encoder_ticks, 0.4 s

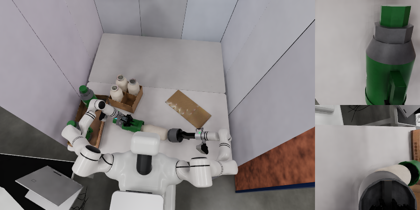R joints 12 94 -90 -56 -85 -82 -15, 288 -195 100, 15 76 -63, 14 61 78, 13. L joints -31 -91 104 73 -79 -77 -93, 339 145 122, 3 -52 -85, 97 -18 15, 16. Camera -128 -49 1354, 46 2 -89, 9 -100 2
2186,3122,1020,1410,1081,1120,1876,13,1700,1015,3233,2875,1147,1171,985,16

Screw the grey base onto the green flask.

2180,3146,1004,1356,1061,1149,1925,0,1696,1003,3239,2879,1157,1181,976,0
